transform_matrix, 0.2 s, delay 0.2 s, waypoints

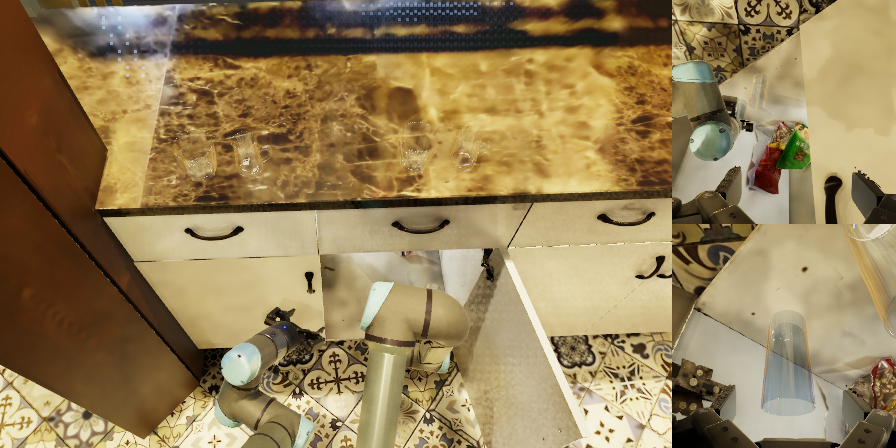R 635 -313 -750, 50 -52 -70, 72 69 0, 87. L 446 59 -404, 57 -42 -70, 60 80 0, 87. Camera -41 -1 860, 52 -2 -85, -4 -100 -1
right matrix: -0.484 0.721 0.496 0.635 0.503 0.693 -0.517 -0.313 -0.716 -0.001 -0.698 -0.750; gripper: 0.087
left matrix: -0.561 0.596 0.574 0.446 0.419 0.803 -0.423 0.059 -0.714 0.003 -0.701 -0.404; gripper: 0.087

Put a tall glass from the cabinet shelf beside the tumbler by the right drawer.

right matrix: -0.483 0.722 0.495 0.644 0.504 0.692 -0.518 -0.321 -0.716 -0.001 -0.698 -0.760
left matrix: -0.560 0.596 0.575 0.450 0.419 0.803 -0.424 0.052 -0.714 0.004 -0.700 -0.418
